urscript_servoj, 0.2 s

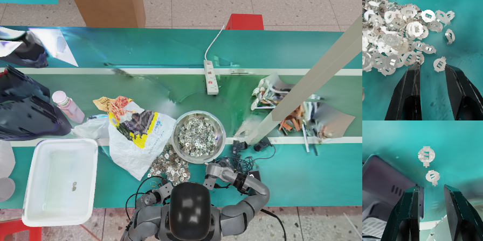R joints -43 -49 57 -22 -52 -9 81, 226 -112 33, 22 -6 -97, 24 97 -1, 24. L joints 34 32 -11 -47 13 28 -41, 121 69 32, 40 -63 -67, -85 -52 -1, 25. Camera 26 46 1149, 37 0 -93, 4 -100 2
servoj([-0.7561, -0.8558, 1.0007, -0.3920, -0.9002, -0.1630, 1.4083]) # right
rq_move(178) # right
servoj([0.5948, 0.5517, -0.1836, -0.8212, 0.2288, 0.4922, -0.7173]) # left
rq_move(175) # left

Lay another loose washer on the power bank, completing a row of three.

servoj([-0.7628, -0.8500, 1.0198, -0.4009, -0.9104, -0.1421, 1.4035]) # right
rq_move(181) # right
servoj([0.5913, 0.5310, -0.2310, -0.8092, 0.2361, 0.4743, -0.7031]) # left
rq_move(177) # left
